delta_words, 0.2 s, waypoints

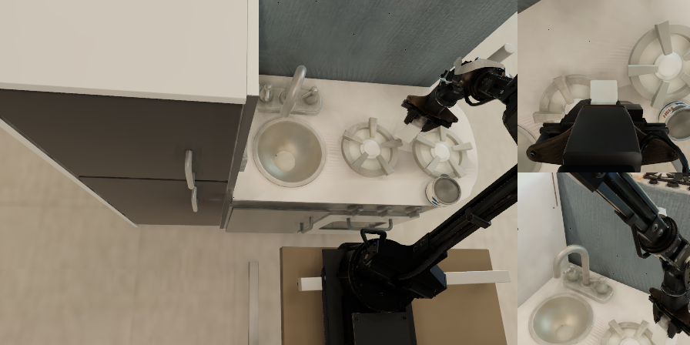R 405 594 310, 6 100 1, 89 -5 -45, 29. Camera 700, 13 95 30, 99 -13 0

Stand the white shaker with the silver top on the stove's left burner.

R left 38 near 15 tipaway 2 cw 5 tipright 4 close 11
